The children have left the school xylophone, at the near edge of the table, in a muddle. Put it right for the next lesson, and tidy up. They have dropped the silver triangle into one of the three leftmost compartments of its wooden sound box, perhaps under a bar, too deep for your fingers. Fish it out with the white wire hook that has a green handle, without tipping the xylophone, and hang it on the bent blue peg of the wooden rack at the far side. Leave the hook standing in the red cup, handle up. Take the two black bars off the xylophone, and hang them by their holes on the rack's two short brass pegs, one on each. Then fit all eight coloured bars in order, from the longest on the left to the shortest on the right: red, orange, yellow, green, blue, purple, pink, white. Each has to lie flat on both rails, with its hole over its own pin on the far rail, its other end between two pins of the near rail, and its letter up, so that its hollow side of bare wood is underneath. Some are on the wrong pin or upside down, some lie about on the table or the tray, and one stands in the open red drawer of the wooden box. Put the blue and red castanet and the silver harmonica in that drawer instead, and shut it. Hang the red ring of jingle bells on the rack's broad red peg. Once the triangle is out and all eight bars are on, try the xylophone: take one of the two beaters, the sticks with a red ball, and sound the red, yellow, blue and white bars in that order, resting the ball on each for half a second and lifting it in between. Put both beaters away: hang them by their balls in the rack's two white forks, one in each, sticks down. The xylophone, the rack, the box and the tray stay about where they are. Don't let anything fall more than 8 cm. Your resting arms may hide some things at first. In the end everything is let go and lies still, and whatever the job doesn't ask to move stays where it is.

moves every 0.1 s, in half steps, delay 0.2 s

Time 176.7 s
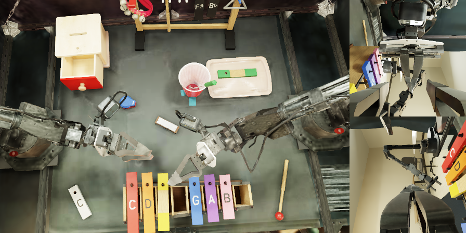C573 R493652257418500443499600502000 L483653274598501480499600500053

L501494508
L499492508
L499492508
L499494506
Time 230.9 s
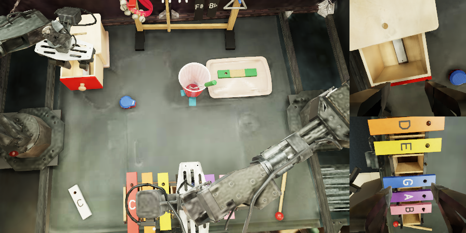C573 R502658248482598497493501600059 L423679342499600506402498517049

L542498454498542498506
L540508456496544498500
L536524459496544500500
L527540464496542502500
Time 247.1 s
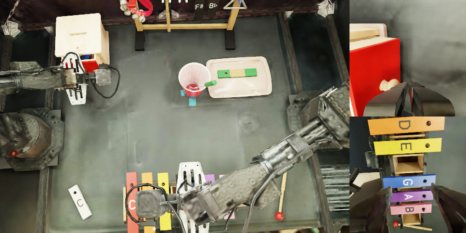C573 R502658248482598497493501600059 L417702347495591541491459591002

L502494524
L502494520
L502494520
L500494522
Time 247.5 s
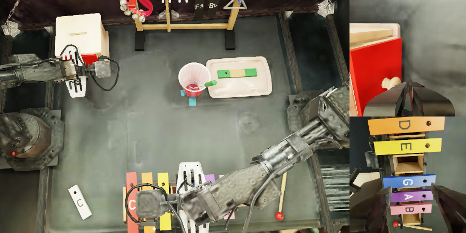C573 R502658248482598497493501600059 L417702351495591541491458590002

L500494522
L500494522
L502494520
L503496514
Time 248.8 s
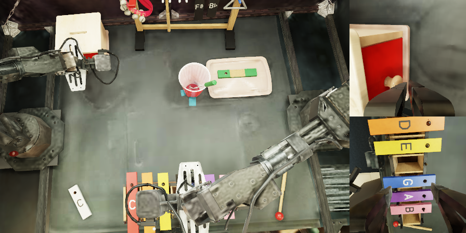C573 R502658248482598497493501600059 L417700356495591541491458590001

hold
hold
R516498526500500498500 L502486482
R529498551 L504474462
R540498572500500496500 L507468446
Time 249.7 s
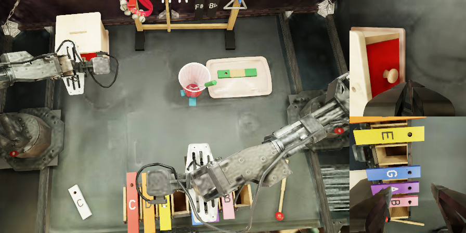C573 R508658259484599498493501600059 L419694351497590543490457590002

R529502557 L495508489
R531504557500502496500 L495508489
R536506562 L495508489
R540506570501500494500 L497506492
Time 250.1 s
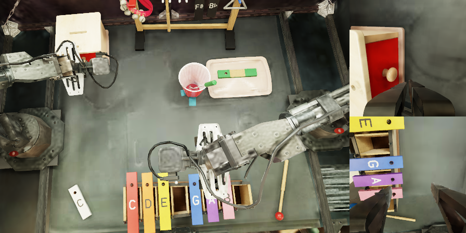C573 R514657269485599498493501600059 L418694350497591542490458590002

R529506557 L497504494
R531508557 L500502496
R536508562
R540508572499500494500
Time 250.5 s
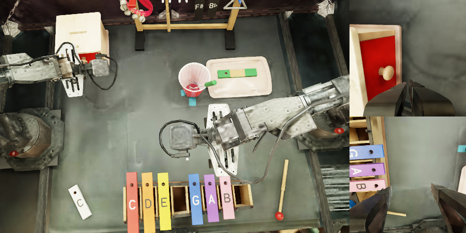C573 R519657280486599499493501600059 L418695349496591542490458590002

R529510557
R531512555501502494500
R537512560
R542512570501500494500
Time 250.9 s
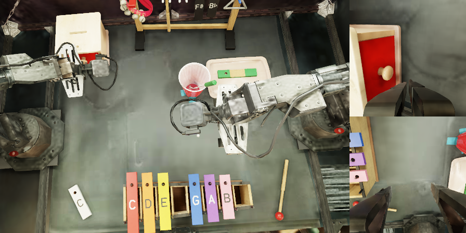C573 R525657291487599498493501600059 L418695349496591541490458590002

R531510555499502494500
R531512555499502494500
R535514559501500492500
R540514570501502492500
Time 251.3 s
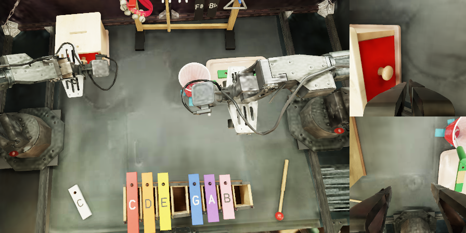C573 R531656302488599499493501600059 L418695349496591541490458590002

R531516555499502492500
R530518549499502494500
R530522547499500492500
R531526553499500492500
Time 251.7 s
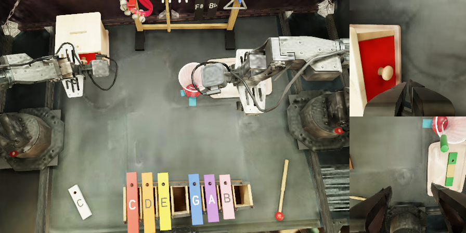C573 R537657312489599499494500600059 L418695349496591541490458590002

R531530557499502492500
R531538555499502494500
R531542553497502494500
R529546551497500492500
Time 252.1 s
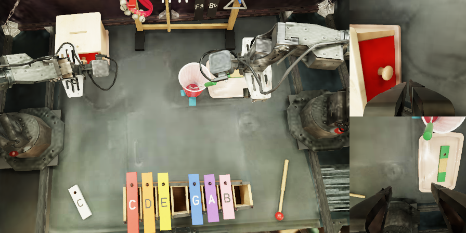C573 R542659322491600500493500600059 L418695349496591541490458590002

R528550549497500492500
R526556545499500494500
R526560543499502494500
R524570540497502492500
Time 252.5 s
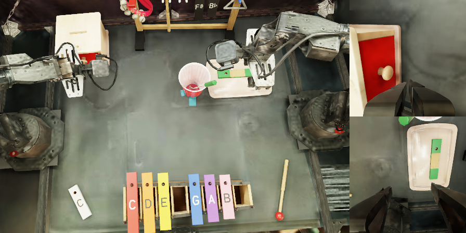C573 R547665331493600500493500600059 L418695349496591541490458590002

R526578541497502492500
R526584543497502492500
R521566530497502492500
R521566530497502492500
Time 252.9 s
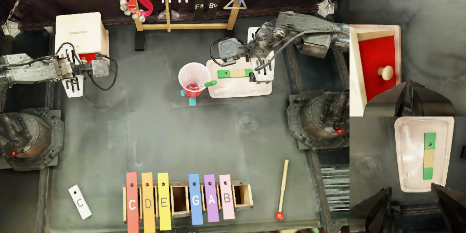C573 R551675339494600500494499600059 L418695349496591541490458590002

R523574532497500492500
R527580537495500491500
R523566528495502493500
R522560522497502494500
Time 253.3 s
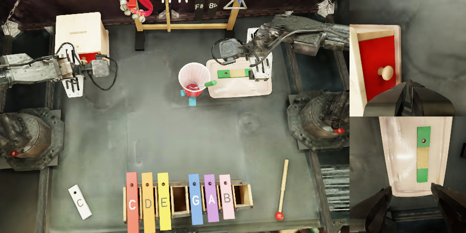C573 R554684345496600501493499600059 L418695349496591541490458590002

R521556516497502494500
R519552516495500493500
R517546514495500493500
R517540510495502493500
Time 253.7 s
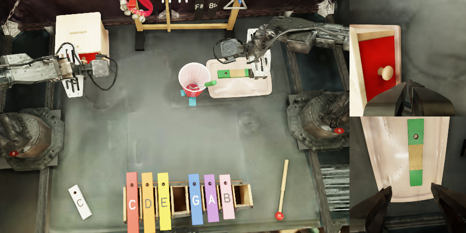C573 R556692350497600501494499600059 L418695349496591541490458590002

R516534505495502493500
R516532503495500493500
R514530503497500494500
R514530501497500494500
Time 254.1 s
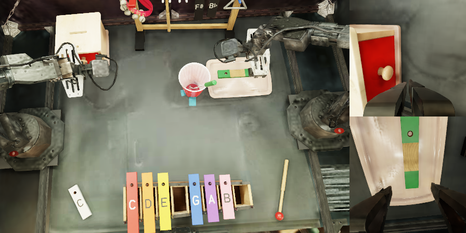C573 R558696353498600501494499600059 L418695349496591541490458590002

R514530501497500494500
R512528501494500495500
R512522497494500495500
R513518495494502495500
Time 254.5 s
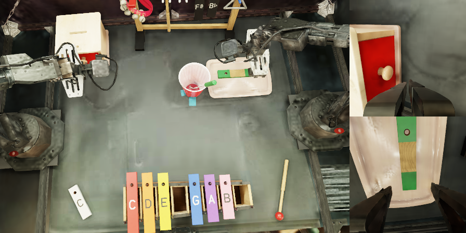C573 R558699354498600501494499600059 L418695349496591541490458590002

R509516493494502495500
R509516493494502495500
R509516493494502495500
R509512495
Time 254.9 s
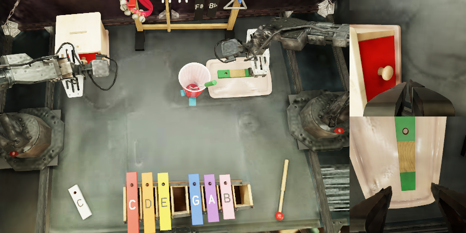C573 R559699355498600501494499600059 L418695349496591541490458590002

R504508496
R502504498
hold
hold
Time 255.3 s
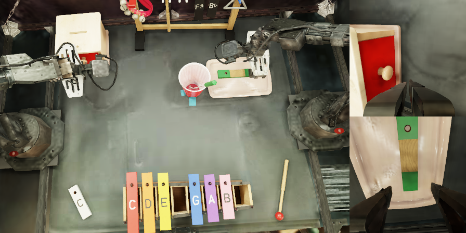C573 R559701354500600499495501600059 L418695349496591541490458590002

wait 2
R500514500
R500524502
R498522502502498500500
R500520502
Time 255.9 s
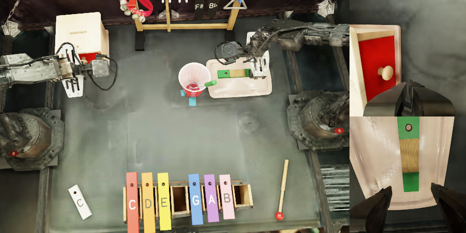C573 R560703354500600499495501600059 L418695349496591541490458590002

R500518502
R500520500
R498512500
R498510500
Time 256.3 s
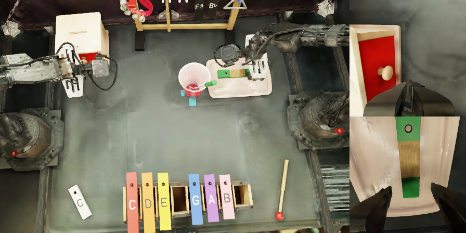C573 R560706354500600499494501600059 L418695349496591541490458590002

R500514500
R500516500
R498514500
R498508500
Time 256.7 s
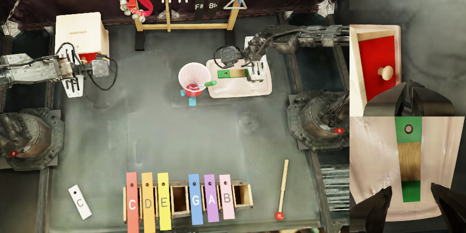C573 R560709354500600499494501600059 L418695349496591541490458590002

hold
hold
hold
R500500500500500500460
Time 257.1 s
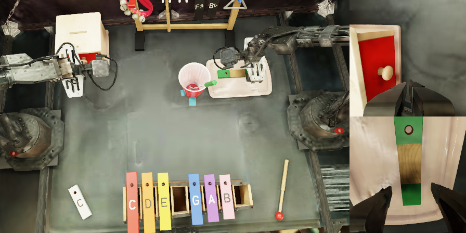C573 R560710354500600499495501600059 L418695349496591541490458590002

R500500500500500500460
R500500500500500500460
R500500500500500500473
R500500500500500500474
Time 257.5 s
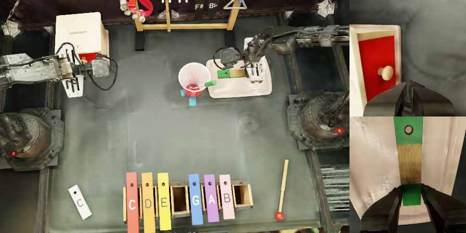C573 R560710354500600499494501600027 L418695349496591541490458590002

R500500500500500500474
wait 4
R498480500 L516496499503510494509
R498462500 L532492499507522487509
R490438497 L543490496510530481517
R478420498 L549486496512534481513
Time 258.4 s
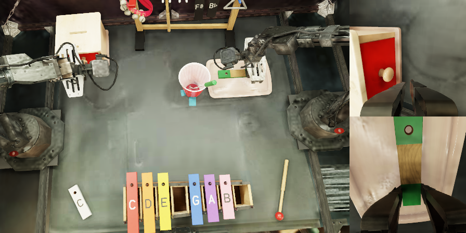C573 R560709354501600499494501600027 L419695349499591542492458590008

R476432498 L536490497509526487507
R470430495 L535490495509522489513
R467424491 L535488495509524487513
R463414489 L539488494509526487507
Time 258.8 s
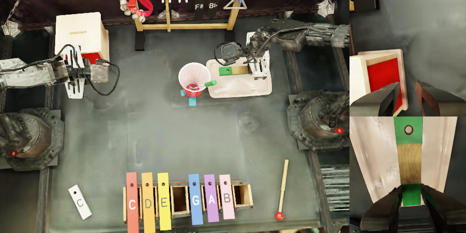C573 R559699352502600498494502600027 L426693349516587547502453588025

R470438493 L525492494507518491500
R472438493 L525492494507516491513
R469428493 L531488493509520489513
R463414487 L539486492509526489507
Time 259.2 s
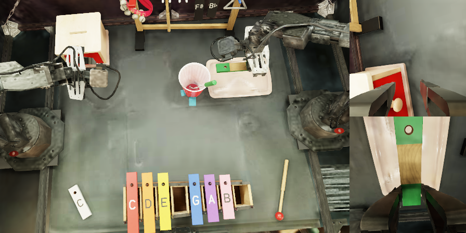C573 R555688350502600498494502600027 L432691348528583548509448585037

R471436491 L527492492507518493500
R471436491507496513490 L529490493507518491508
R465428491512494521490 L535486489509522489508
R461422488514494525490 L537484489511524487500
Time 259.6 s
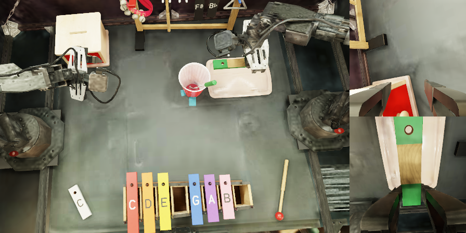C573 R551678348501600499493502600027 L437688347538579548516443580048

R457420486515498532490 L543480486513526485500
R455420484517500536490 L548476484516530483500
R461434488513502531490 L539480486513526487500
R457442484511506533490 L541478486513526487500
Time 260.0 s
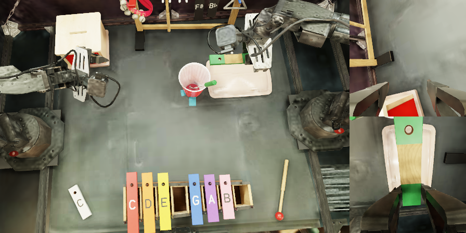C573 R546667345488599506491493599027 L444685346551571548522436573053

R452444481511512537490 L548472482518530484500
R448454477508518543490 L554466479520534480500
R452470477504520543490 L556466477520534480500
R456484478498522540490 L552466477522530480500
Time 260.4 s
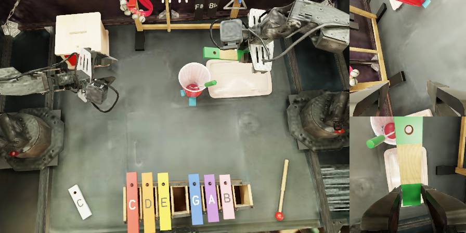C573 R539658342468594513498485599027 L452680343566561544527426562053

R458492480495524538490 L550466477520528480500
R458494480491524537490 L551464473518528478500
R460494478489522537490 L551460471520530476500
R458494478487522537490 L551456469524532476500
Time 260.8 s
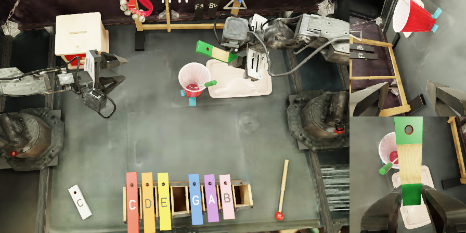C573 R532655338449584518516489598027 L461673339581546537528415544053

R458492478485520537490 L547456466524530476500
R458494476483518537490 L545454468524528476500
R460494478481518536490 L545450468524528474500
R460494478479518534490 L545444466525526470500
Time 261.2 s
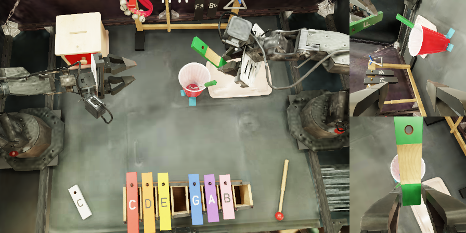C573 R525655333435574519531503595027 L469666334592529527523406525053

R460494478477516534490 L543442466525526470500
R458494476475514534490 L537446467521522470500
R458496476473514532490 L533446473521520472500
R458498476471512531490 L522464484512512481500
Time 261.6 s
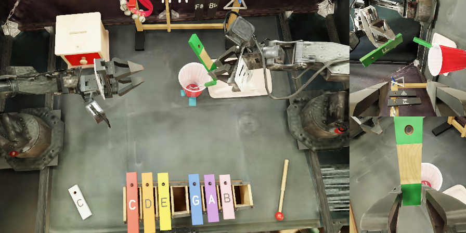C573 R519655329423561517538524589027 L476657328598511514510401507053

R458496476471510531490 L513480493505506490500
R460496476469510529490 L508490499
R460494476467510529490 L506492501
R460494474467508527490 L506492501
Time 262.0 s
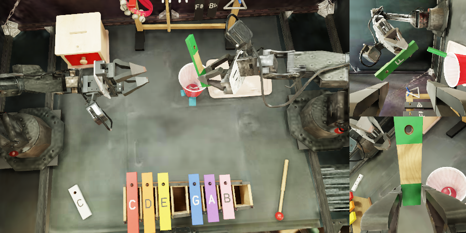C573 R512655325414549513539547579027 L479653325600502508502400500053

R460496476465506527490 L506492503
R460496476465506527490 L504496500
R460496476468502525490
R462496474466500525490
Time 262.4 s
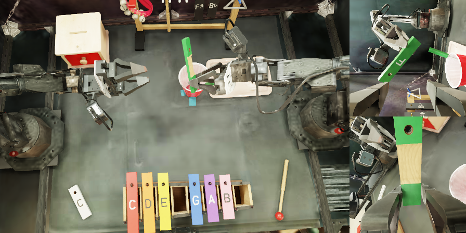C573 R505654321407537510534569564027 L479652325600501507501400499053

R462496474466500523490
R464496475466498523490
R464494475464498523490
R464492477464498523490
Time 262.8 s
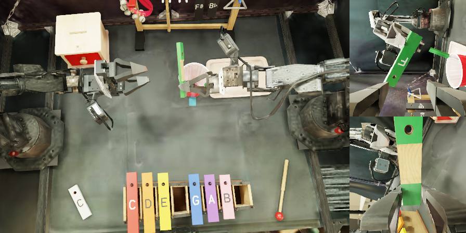C573 R499654317403525504524586545027 L479652325600500507500400500053

R464492477466496523490
R474488481478496516490
R475486484480496516490
R475484486480496516490
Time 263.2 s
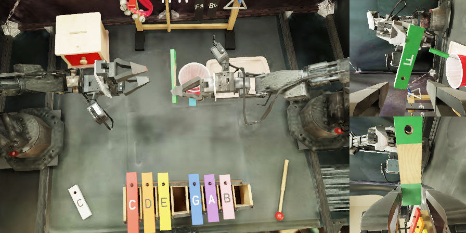C573 R494655313401515499514596524027 L479652325600500507500400500053

R475482486480496516490
R479482488487496513490
R479482488487496513490
R479482488485496513490
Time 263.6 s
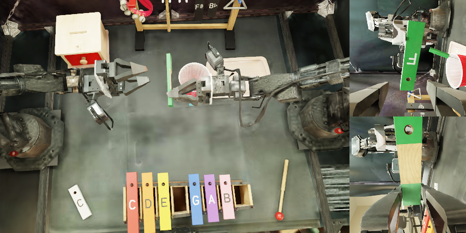C573 R491655311400508497508599512027 L479652325600500507501400500053

R479482488483496512490
R479480488487496513490
R485482491493496509490
R489482493497496508490
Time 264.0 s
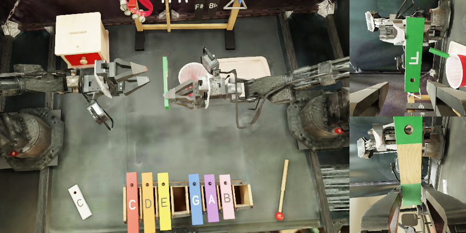C573 R489655310400503495503600501027 L479652325600500507500400500053

R492482495501498506490
R492482499
R492482499501500506490
R492482499501500506490
